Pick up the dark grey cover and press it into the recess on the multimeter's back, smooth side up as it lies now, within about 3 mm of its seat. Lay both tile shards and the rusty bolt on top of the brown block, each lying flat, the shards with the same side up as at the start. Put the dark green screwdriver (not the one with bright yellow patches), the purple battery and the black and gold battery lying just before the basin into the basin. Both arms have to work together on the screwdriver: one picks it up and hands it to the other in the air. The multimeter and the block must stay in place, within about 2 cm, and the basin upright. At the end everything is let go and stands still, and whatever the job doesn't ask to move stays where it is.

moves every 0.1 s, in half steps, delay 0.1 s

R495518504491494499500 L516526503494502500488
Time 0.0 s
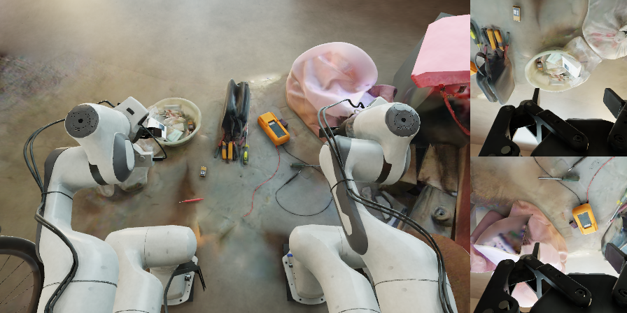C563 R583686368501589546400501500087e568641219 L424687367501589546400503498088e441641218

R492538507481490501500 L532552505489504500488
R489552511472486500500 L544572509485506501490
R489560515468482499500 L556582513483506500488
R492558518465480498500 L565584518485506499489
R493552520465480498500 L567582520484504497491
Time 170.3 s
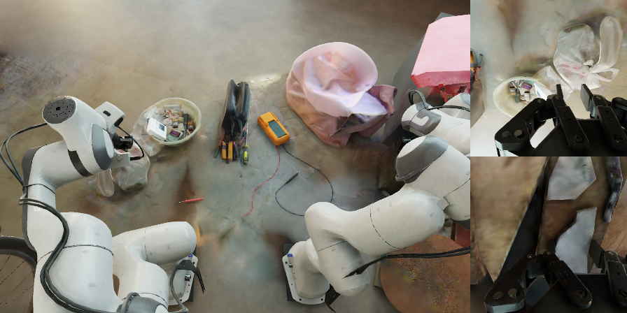C563 R681747382499600500401499512053e611628302 L403698359496597526401500485031e447631229

R499498498500500500507
hold
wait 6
R497478499
R499452498
R500420487
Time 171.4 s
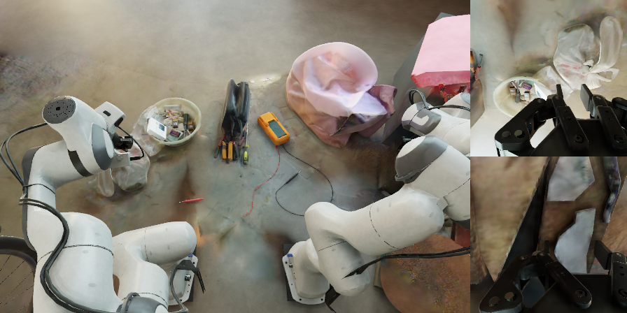C563 R681746382499600500401500512063e611628302 L403698359496597526401500485031e447631229

R501396480
R503384467
R503384456
R500418466
R496454482
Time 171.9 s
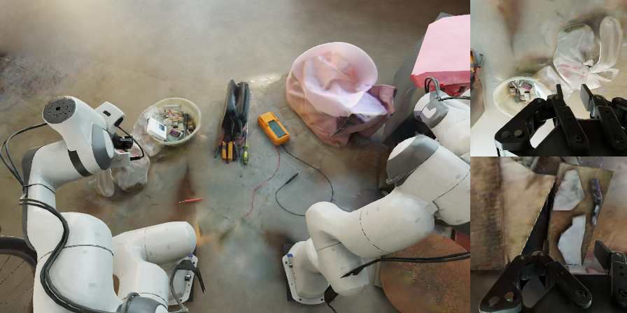C563 R682728376501600498401501513063e602622298 L403698359496597526401500485031e447631229

R491486499504498505500
R490504508504498505500
R490508508504498505500
R494506507
R500504504
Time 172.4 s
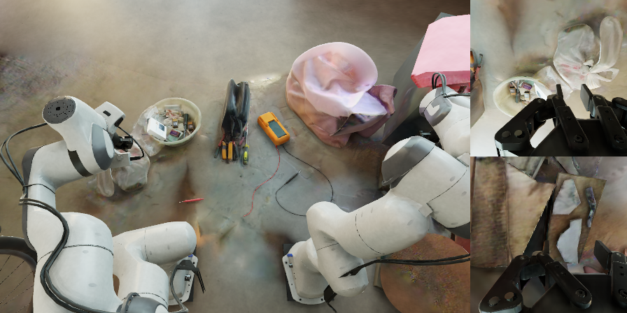C563 R682724374500600499401501512063e598620297 L403698359496597526401500485031e447631229

R502502506
R504502505
R504500505
R504498505
R504498505
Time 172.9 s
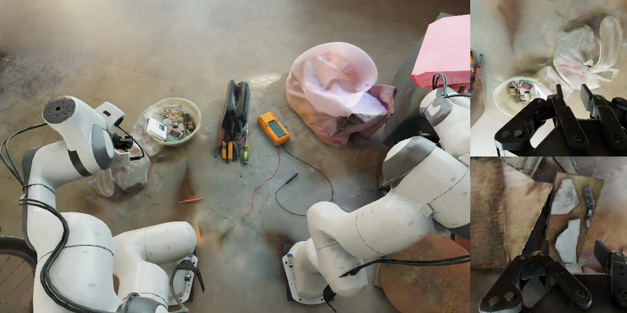C563 R681725374499600499401499512063e599620296 L403698359496597526401500485031e447631229

R504498505
R506498504
R506498504
R503498503
hold
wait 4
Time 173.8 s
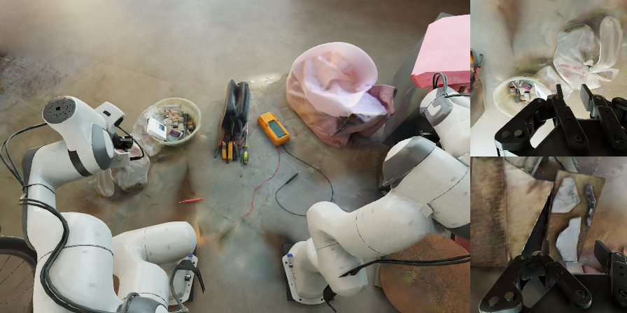C563 R682724375500600500401500512063e599620297 L403698359496597526401500485031e447631229

hold
hold
hold
hold
hold
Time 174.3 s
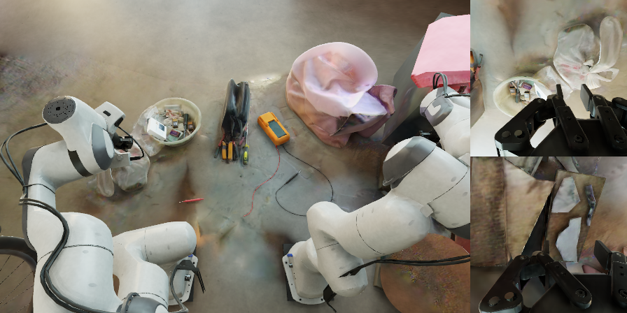C563 R682725375500600500401500512063e599620297 L403698359496597526401500485031e447631229

hold
hold
hold
hold
hold
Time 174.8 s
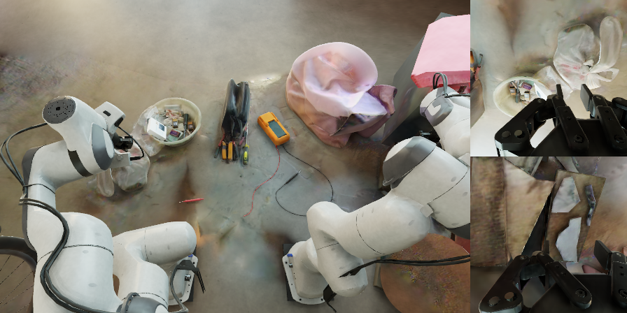C563 R682725375500600500401500512063e599620297 L403698359496597526401500485031e447631229

done
